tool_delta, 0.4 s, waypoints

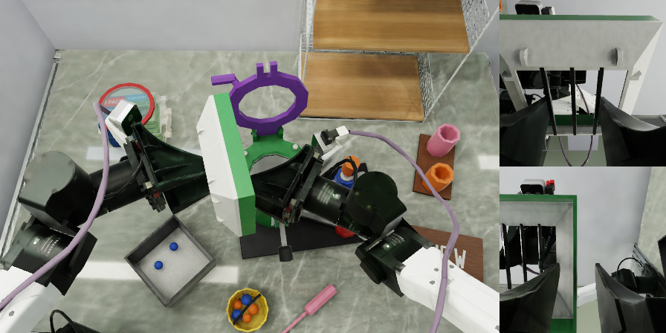R -20 594 248, -88 1 47, 1 100 0, 39. L -72 519 238, 90 0 43, 0 -100 1, 50. Camera 869, -3 90 43, 100 3 0

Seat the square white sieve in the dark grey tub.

R501498502502502502501 L500500500500500499458
